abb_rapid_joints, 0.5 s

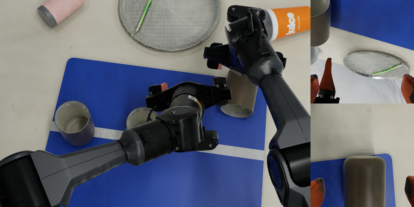R joints 13 123 -99 -13 63 31, 448 -186 118, 22 -15 -96, -12 -98 12, 99. L joints -61 120 -96 41 49 88, 370 -74 150, 67 -7 -74, -13 97 -21, 99. Camera -12 -42 993, 37 4 -93, 11 -99 0
T_ROB_R: MoveAbsJ [12.6,123.0,-98.9,-13.1,63.2,30.7], vmax, fine, tool0;
T_ROB_R: g_MoveTo 98.8;
T_ROB_L: MoveAbsJ [-60.7,119.8,-95.9,41.0,49.4,88.3], vmax, fine, tool0;
T_ROB_L: g_MoveTo 99.3;

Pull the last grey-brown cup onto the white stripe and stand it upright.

T_ROB_R: g_MoveTo 99.8;
T_ROB_L: MoveAbsJ [-65.6,131.1,-107.7,46.3,50.0,91.5], vmax, fine, tool0;
